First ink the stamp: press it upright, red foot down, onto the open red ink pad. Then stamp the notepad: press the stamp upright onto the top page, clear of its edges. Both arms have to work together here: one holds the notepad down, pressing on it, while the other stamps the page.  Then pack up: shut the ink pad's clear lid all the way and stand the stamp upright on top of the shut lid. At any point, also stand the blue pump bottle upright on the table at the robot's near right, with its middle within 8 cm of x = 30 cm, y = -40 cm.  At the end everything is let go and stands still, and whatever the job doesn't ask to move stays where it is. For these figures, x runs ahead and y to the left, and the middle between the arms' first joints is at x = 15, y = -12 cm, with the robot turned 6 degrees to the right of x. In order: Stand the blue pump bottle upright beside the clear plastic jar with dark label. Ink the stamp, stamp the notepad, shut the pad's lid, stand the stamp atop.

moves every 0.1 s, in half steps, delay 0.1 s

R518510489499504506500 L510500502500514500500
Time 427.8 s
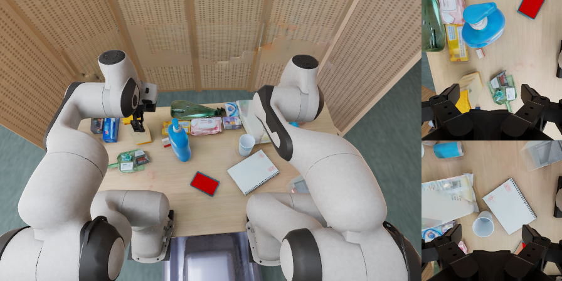C562 R564700369499600500495500400085e561615250 L436696373499600504498504400085e436616252

R536520480500506512500 L519502505500530500500
R552526473499508516500 L527502507498536500500
R549526474501506516500 L525504509498538500500
R547526474501506516500 L525504510498538500494
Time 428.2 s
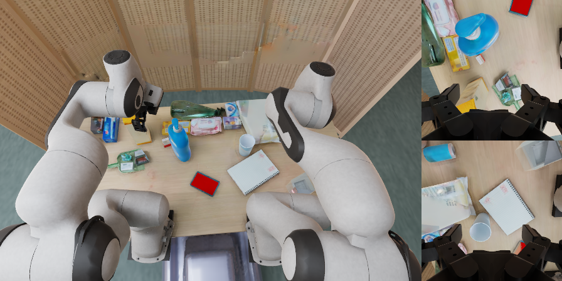C562 R571704365490600500490499400085e561616248 L441697374500600503476503403085e434615253

R549526474501508516500 L528504511498538500494
R550526472501508516500 L530506512498538500493
R547524474501506516500 L532506514498536500500
R547526474501506516500 L532508512500536500500
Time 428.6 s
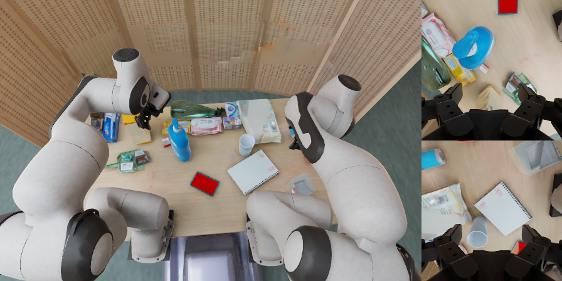C562 R581709359479598501485498401085e562617247 L447698375501600502450502413077e430613257

R551528477501508516500 L534508512500538500500
R549528476501508516500 L536510513498538502500
R549526476503506517500 L538510515498538502500
R529514487502504511500 L522504512498522500500
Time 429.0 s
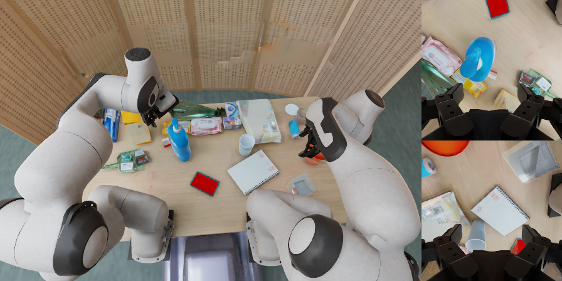C562 R592716353466594504479496402085e563616249 L455700378500600501425501434076e428612262

R526512488503504509500 L519504509500518500494
R524514488501504508500 L519504507500522500494
R533518484500504510500 L529508509500522500500
R524510492501502506500 L517506509500512500500
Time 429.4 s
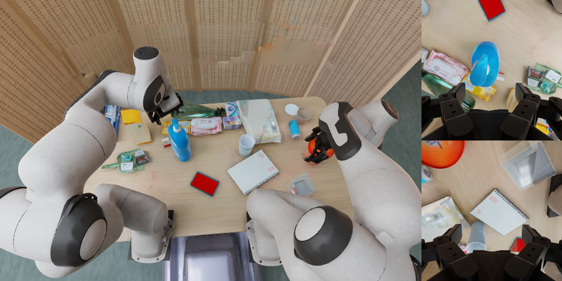C562 R597718350461592506476496403085e565615251 L459701379501600501417501444070e428611265

R513504496501500504500 L509504508500510500500
R511506494501502504500 L511502506500512500500
R516508491501502506500 L515504507498512500500
R515508495 L513504506498510502500
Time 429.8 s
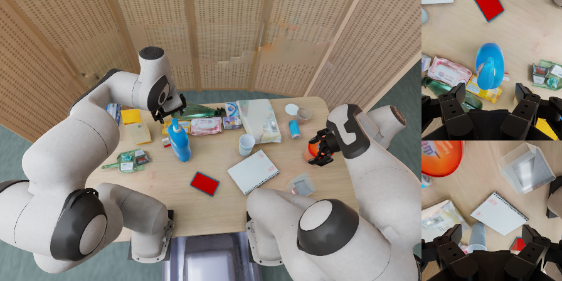C562 R600720349458590507475496403085e566614253 L462702380500600500413501451070e428610268

R513506496499502504500 L511502506500508500500
R511506496501502504500 L511502504500508500500
R513506494501502506500 L511502504500510500500
R511504496 L507504505500508500500
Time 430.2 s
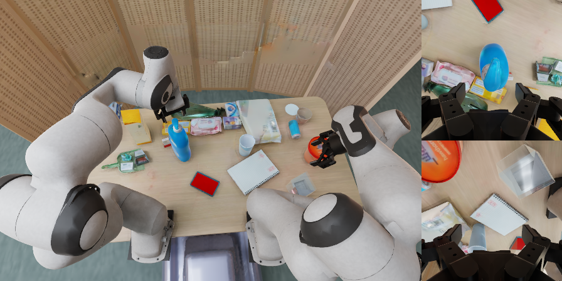C562 R603721348455589508474496404085e567613255 L464703381500600500410500457070e428609270

R507502497 L505500505
hold
hold
hold
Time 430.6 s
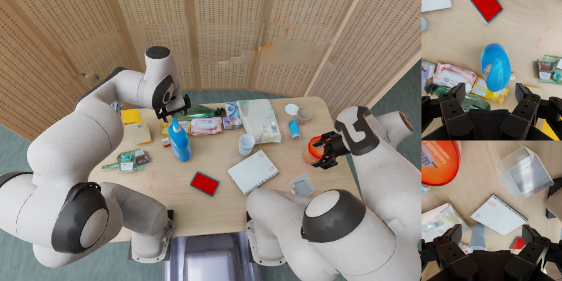C562 R604722347454589508473495404085e568613256 L465703381500600500409500459070e428609271

L498524498
L499548494
L499564496
L500556500
L500540502
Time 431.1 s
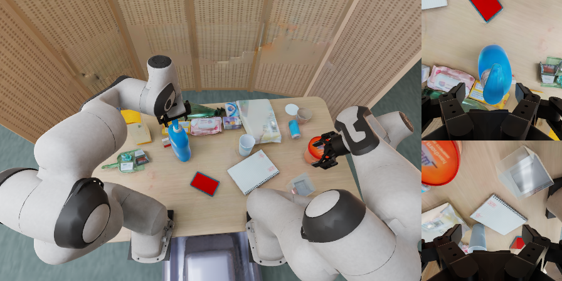C562 R604721347454589508473495404085e568613256 L465712380500600500409500459070e429609273

L500522500
L500518500
L500518502
L500524502
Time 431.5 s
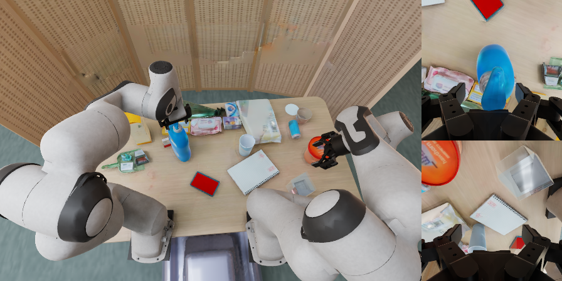C562 R604721347454589508473495404085e568613256 L465717380500600500409500459070e430608275

L500522502
L500516500
L500514500
L500516500
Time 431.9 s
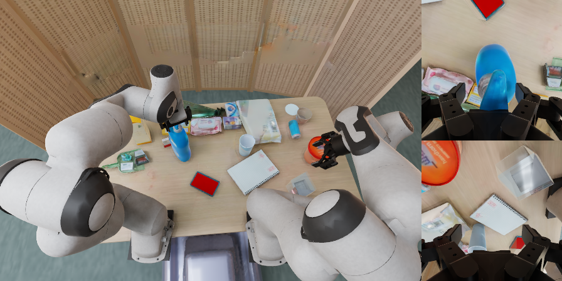C562 R604721347454589508473495404085e568613256 L465720380500600500409500459070e431608277

L500516502
L500510502500500500460
L500504500500500500460
L500502500500500500460
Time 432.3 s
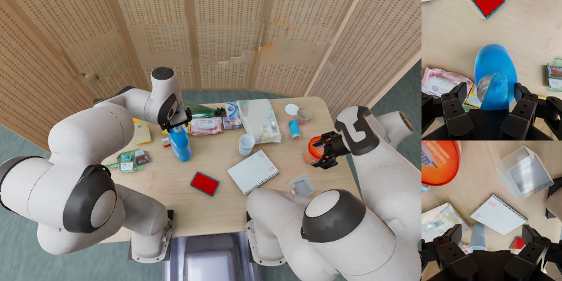C562 R604721347454589508473495404085e568613256 L465723380500600500409500459061e431608278

L500502500500500500460
L500504500500500500460
L498506498498500502462
L500508498498498500463
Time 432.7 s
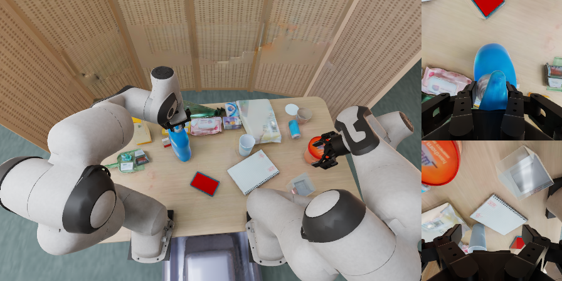C562 R604721347454589508473495404085e568613256 L465722381500600500409500460037e431608278

L500506498500498500463
L500506498
L500508498
L500508498
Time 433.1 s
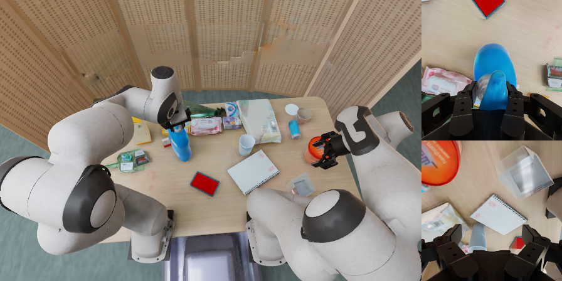C562 R604721347454589508473495404085e568613256 L465722381500600500409500459037e431608278

L500508498
L500506498
L500506498
L500508498
L500508498
L500508498
L500508498
L500506498
L500508498
L507480497
L511452496
L529430497
L543422498500498500490
L560450496498488500490
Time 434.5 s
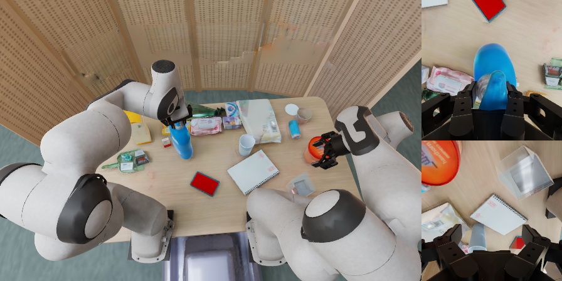C562 R604721347454589508473495404085e568613256 L468713380500600500409500459037e430608275

L568470496498480500490
L570484496500480500490
L570488494500482500490
L571494488500482500490
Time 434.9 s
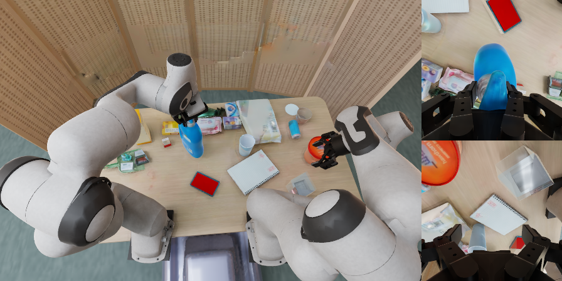C562 R604721347454589508473495404085e568613256 L482708379500600500415500448037e432608276

L571500488500484500490
L572502486500486500490
L570502484500484500490
L566502481500484500490
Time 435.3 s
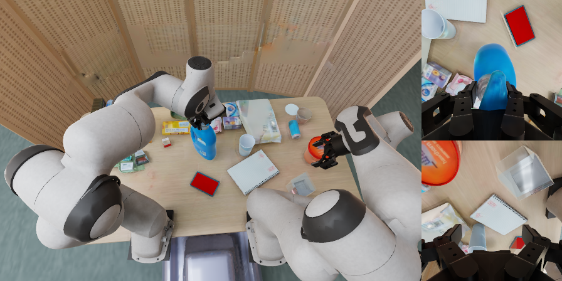C562 R604721347454589508473495404085e568613256 L496709376500600499421499438037e436607280

L569504480502486500490
L569504478502488498490
L567504475500488498490
L566500473500486498490
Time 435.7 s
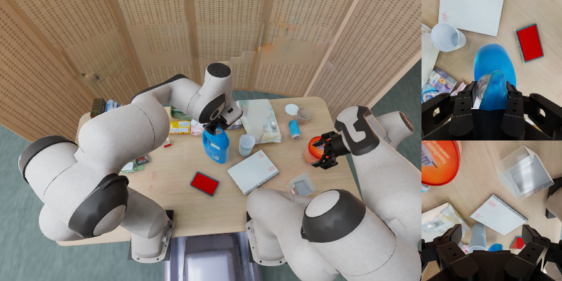C562 R604721347454589508473495404085e568613256 L511711370500600500429500430037e440607283

L564500473500486500490
L566500469500488500490
L565500467500488500490
L563498467500486500490
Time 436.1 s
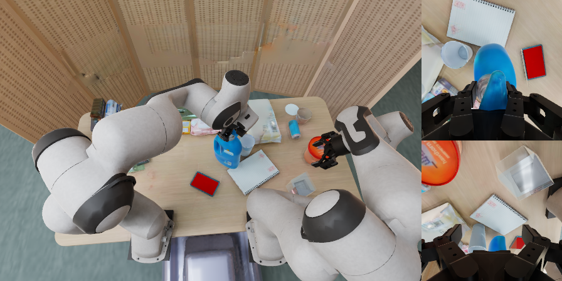C562 R604721347454589508473495404085e568613256 L522712364500600499435499424037e443607285

L561498466502486500490
L561498464500488500490
L561496464500488498490
L560494462500488498490
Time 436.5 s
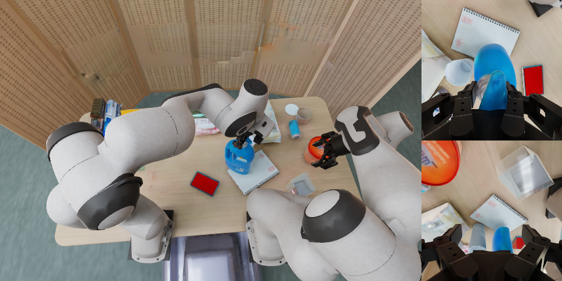C562 R604721347454589508473495404085e568613256 L534713356500600499442499419037e446607288

L558494460502488500490
L557494455502488500490
L556494457500486500490
L554492457500486500490
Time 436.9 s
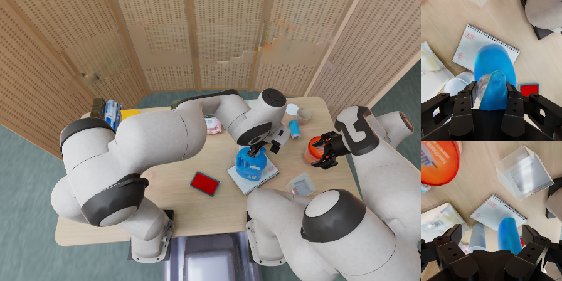C562 R604721347454589508473495404085e568613256 L546713347500600500449500414037e450608290

L552494457500486500490
L553494453502486500490
L551494452502486500490
L549496452502484500490
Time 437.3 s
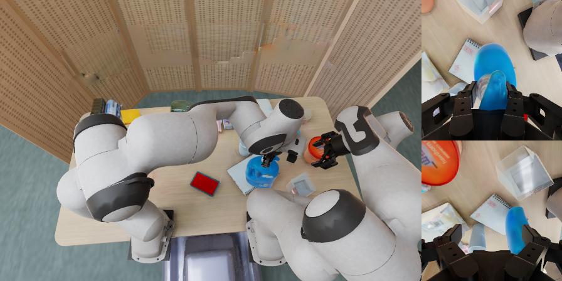C562 R604721347454589508473495404085e568613256 L556713337500600500459500409037e453609293

L549496452500484500490
L529496473500490500490
L524500478
L520504479
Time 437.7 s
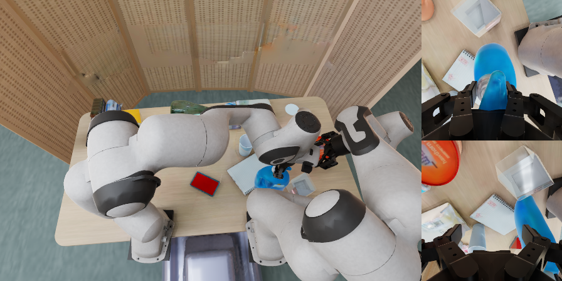C562 R604721347454589508473495404085e568613256 L564714329500600500467500406037e457610295

L528508468
L522502478
L511506494
L508510499
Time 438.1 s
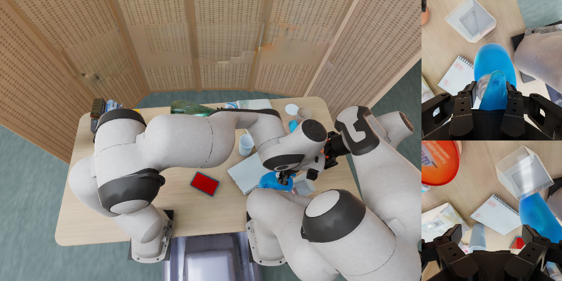C562 R604721347454589508473495404085e568613256 L568716324500600500467499406037e459610297

L509514494
L510510492
L507506495
L507506497
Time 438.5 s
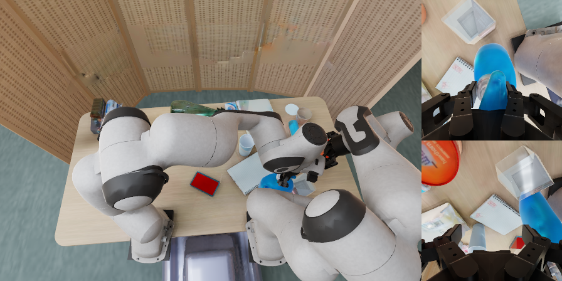C562 R604721347454589508473495404085e568613256 L569719323500600499467499406037e461611298

L507510495
L507506495
L505498497
L502494500
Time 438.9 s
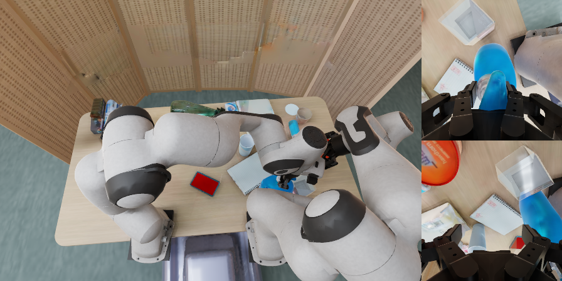C562 R604721347454589508473495404085e568613256 L570721322500600499467499406037e462612299

L502494502
L502494502
L502494502
L502494500
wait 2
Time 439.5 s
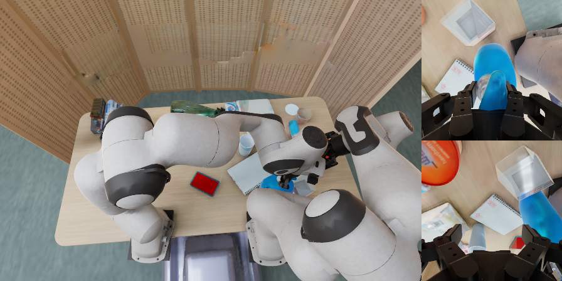C562 R604721347454589508473495404085e568613256 L570721322500600500467500406037e462611299

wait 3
L500504500
L500508500
L500512500
L502514500
L502512500
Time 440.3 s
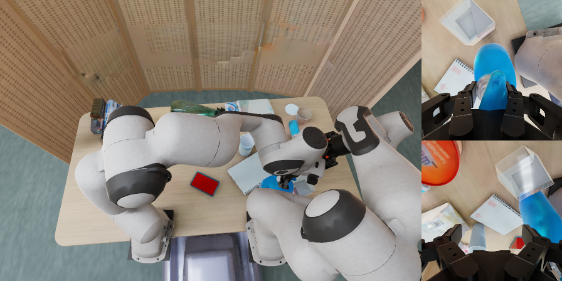C562 R604721347454589508473495404085e568613256 L570722322500600500467500406037e462612300

L500514500
L500518498
L500500500
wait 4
L500502500500500500531
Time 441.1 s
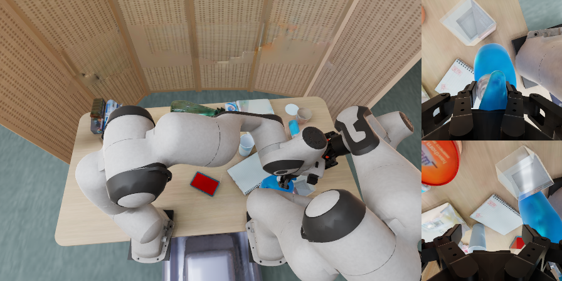C562 R604721347454589508473495404085e568613256 L570722322500600500467500406037e462612300

L500502500500500500531
L500502500500500500531
L498502500500500500523
L498502500500500500514
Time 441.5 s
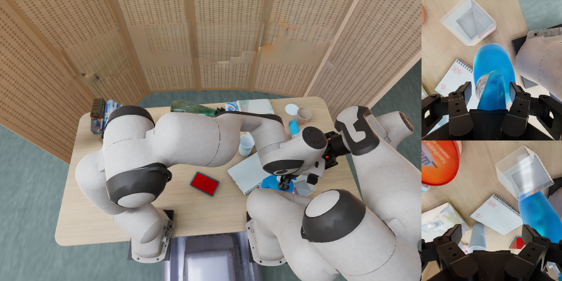C562 R604721347454589508473495404085e568613256 L570722323500600500467500406062e462612300

L500502500500500500505
hold
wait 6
L500472500
L500444500
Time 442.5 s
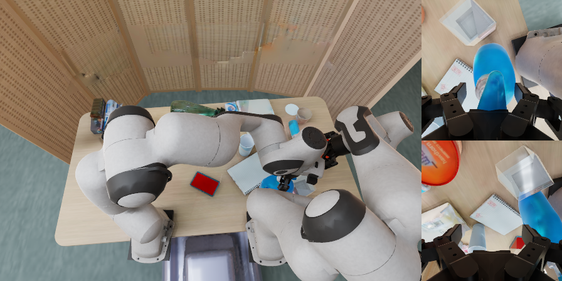C562 R604721347454589508473495404085e568613256 L570722323500600500467500406067e462611299

L491416504
L482414509
L467444525499494504500
L455468535499488504500
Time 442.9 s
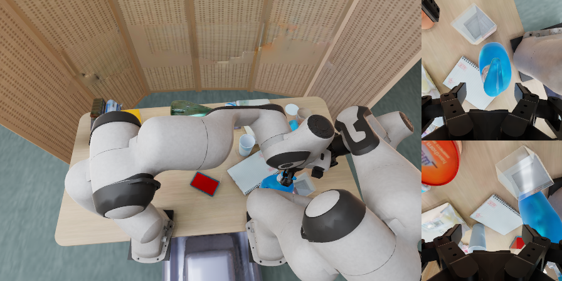C562 R604721347454589508473495404085e568613256 L568707324500600501468501405067e457610294

L446492539501486506500
L442500538501486504500
L443510536501486504494
L444516539501486504494
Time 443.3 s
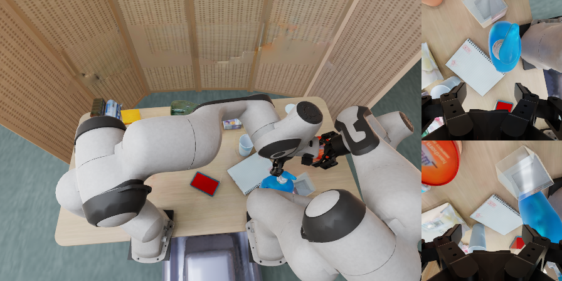C562 R604721347454589508473495404085e568613256 L558704332496600501477500403066e452608290

L445520537501488504495
L447520535499490504500
L445522535500490502500
L445524537500490502500
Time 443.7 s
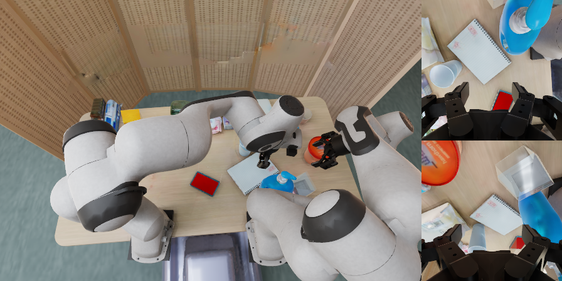C562 R604721347454589508473495404085e568613256 L547708340493600501486500401060e449608288

L445526535502490502500
L447524533502492502500
L447526533502492502500
L445528535501492504500
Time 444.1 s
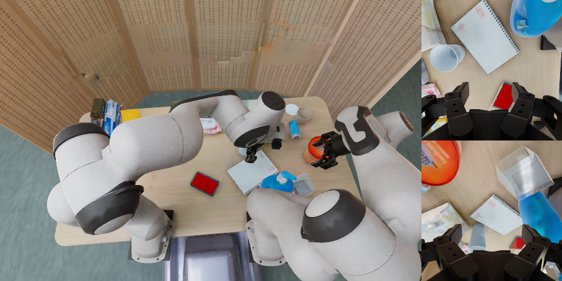C562 R604721347454589508473495404085e568613256 L536714347491600500493500400060e447607287

L445528535501492504495
L447526535502492502495
L445528535502492502495
L443528533500494502500
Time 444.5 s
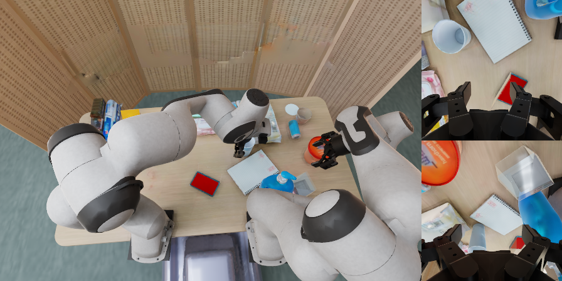C562 R604721347454589508473495404085e568613256 L525720355489599500500500400055e446607287

L445528533500494502500
L445528533502492502500
L443530533501492504500
L444530531501494504500
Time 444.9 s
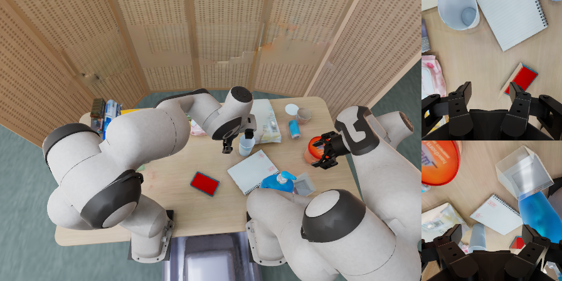C562 R604721347454589508473495404085e568613256 L513725361487599499505500400054e445607288

L446528531500494502500
L446528531500492502500
L444530531500492502495
L444530531501494504495
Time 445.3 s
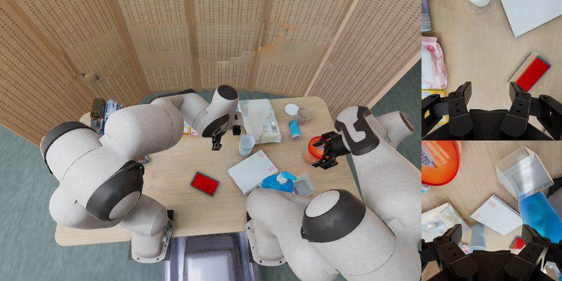C562 R604721347454589508473495404085e568613256 L502731367486599498511499401053e445607290

L444528531502494502500
L442528528502494502500
L442528528500494502500
L440528528499492504500
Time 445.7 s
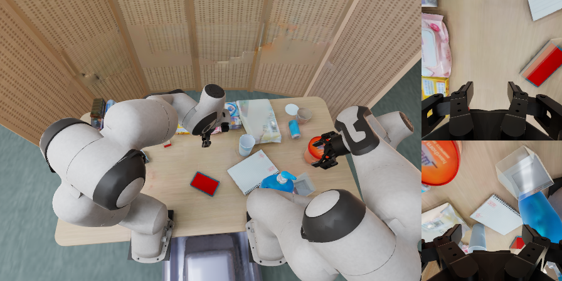C562 R604721347454589508473495404085e568613256 L490737373484599497516500401049e445607294

L444526529499492504500
L442526528499494504500
L441526524500494502500
L439526526500492502500
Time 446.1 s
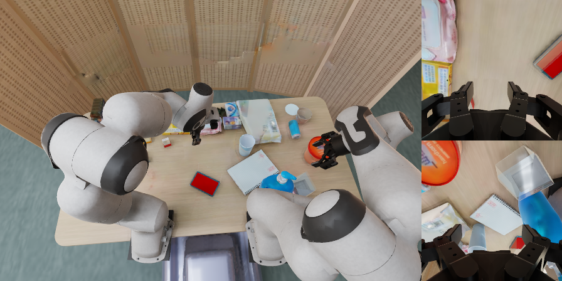C562 R604721347454589508473495404085e568613256 L477743379482598495522499402049e445608300

L437522523502492502495
L439522524501494504495
L439522522499494504495
L437522521499492504500
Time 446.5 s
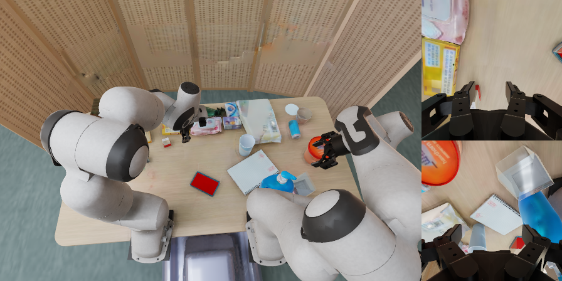C562 R604721347454589508473495404085e568613256 L466747383481598495527500404043e443609304

L463512516
L467508512500496500500
L470508509500496502500
L457510513500494502500
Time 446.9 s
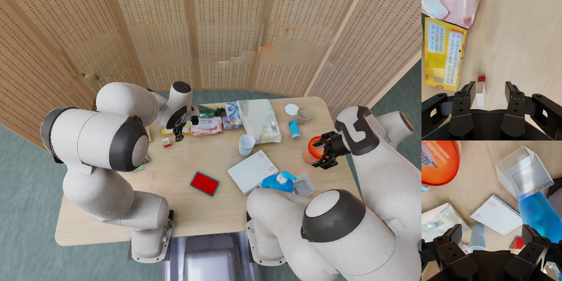C562 R604721347454589508473495404085e568613256 L457750386480598493531500405042e442609308

L474508510
L485504505
L483502503500498502500
L477504506
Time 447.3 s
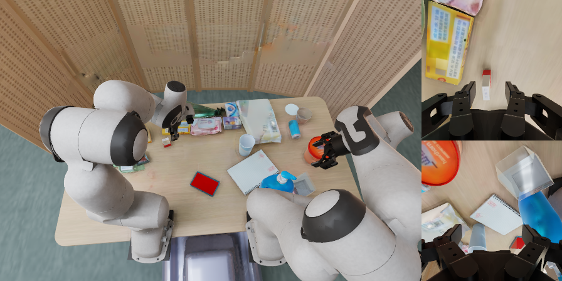C562 R604721347454589508473495404085e568613256 L452751388479598493533500406042e441610310

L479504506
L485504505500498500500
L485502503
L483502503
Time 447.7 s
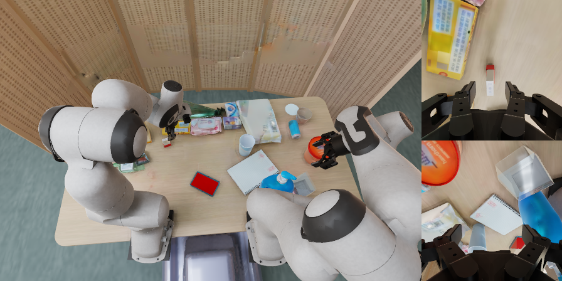C562 R604721347454589508473495404085e568613256 L448752389479597492535500406042e441610311

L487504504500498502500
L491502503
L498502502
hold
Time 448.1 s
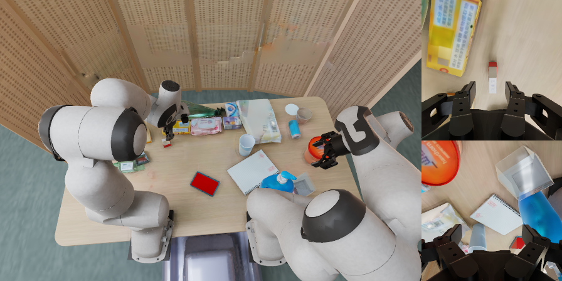C562 R604721347454589508473495404085e568613256 L446753389479597492536500407042e440610311

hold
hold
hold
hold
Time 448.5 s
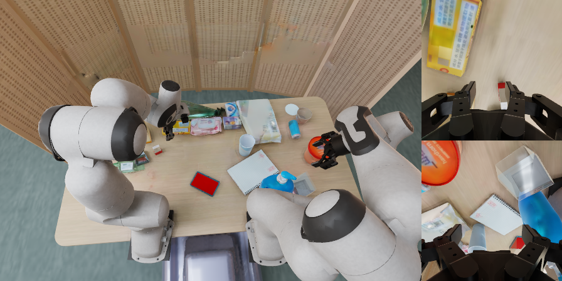C562 R604721347454589508473495404085e568613256 L446753389479597492536500407042e440610312

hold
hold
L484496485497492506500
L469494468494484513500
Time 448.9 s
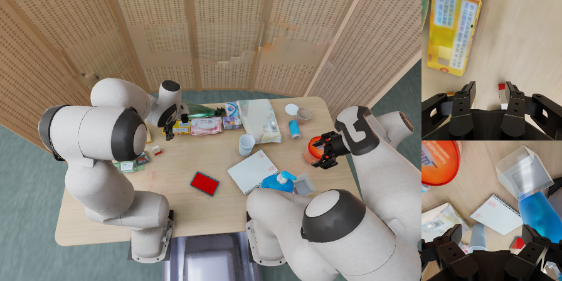C562 R604721347454589508473495404085e568613256 L446753389478597491537500407042e440610311

L460494460491478519500
L464496461490476521500
L469516468493482515500
L470534474496488509500
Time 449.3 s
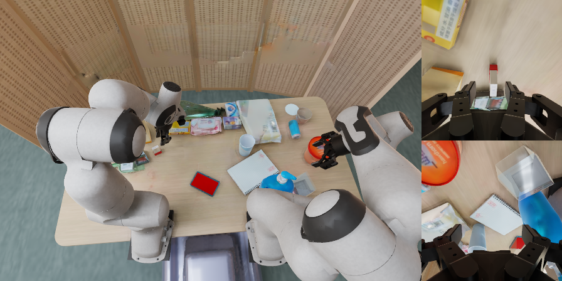C562 R604721347454589508473495404085e568613256 L439752381468593481551500414042e440610311

L475550479497494504500
L478546486
L487534494
L493518495
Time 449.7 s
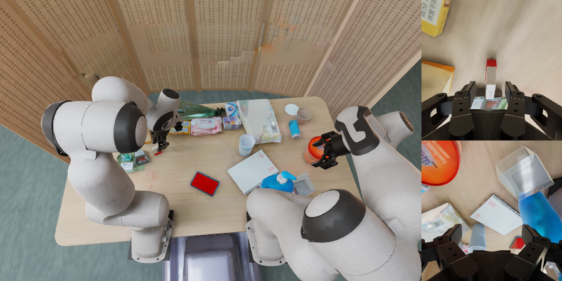C562 R604721347454589508473495404085e568613256 L434760377466591478554500416042e440612316

L493516495
L494518497
L493522495
L494520497
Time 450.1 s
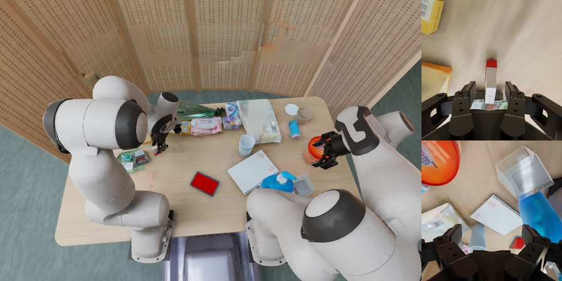C562 R604721347454589508473495404085e568613256 L432764376466591478554500416042e439613319

L494514497
L494514497
L495516495
L496514497
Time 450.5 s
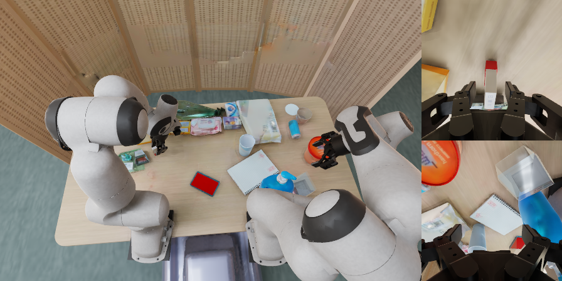C562 R604721347454589508473495404085e568613256 L431767375466591478554500416042e439614321

L498508500500500498460
L500502500500500498460
L500500500500500500461
L500500500500500500471
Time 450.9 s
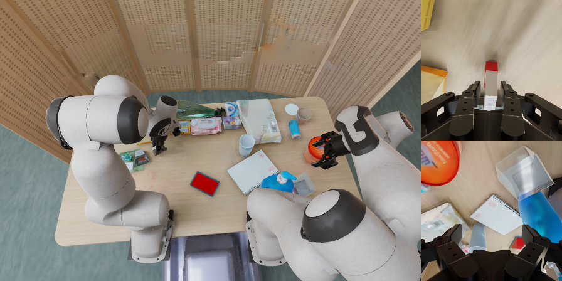C562 R604721347454589508473495404085e568613256 L431768375466592478554500416024e439614322

L500500500500500500480
L500500500500500500485
L500500500500500500485
L500500500500500500485
